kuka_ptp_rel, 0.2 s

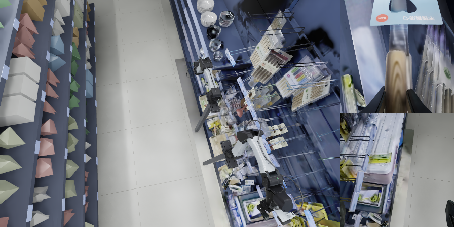R joints -88 72 75 -42 -6 -5, 29 -597 562, 12 -76 -64, -99 -16 0, 98. L joints 92 177 99 34 42 -17, 102 767 40, 66 54 -52, 71 -24 66, 19. Camera -482 -313 1570, 7 36 -93, 98 -18 0

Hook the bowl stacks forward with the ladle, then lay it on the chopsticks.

R: GRIP(98.2)
L: PTP_REL {A1 -1.58, A2 1.01, A3 3.51, A4 -2.43, A5 -0.82, A6 0.10}
L: GRIP(0.0)
